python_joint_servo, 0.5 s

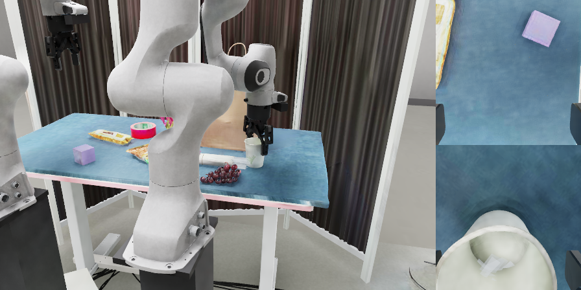R joints 9 9 -23 -150 8 157 -17, 414 -365 60, -1 0 -100, -75 -66 1, 85. L joints 1 -41 1 -153 -1 113 45, 334 256 314, 2 -2 -100, -100 -4 -2, 85. Camera -652 -537 504, 89 26 -37, 28 -96 0
right.servo_j([0.153, 0.150, -0.397, -2.620, 0.142, 2.743, -0.305])
right.gripper.move(0.085)
left.servo_j([0.016, -0.721, 0.013, -2.671, -0.014, 1.971, 0.779])
left.gripper.move(0.085)

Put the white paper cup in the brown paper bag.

right.servo_j([0.153, 0.148, -0.389, -2.628, 0.147, 2.759, -0.303])
right.gripper.move(0.067)
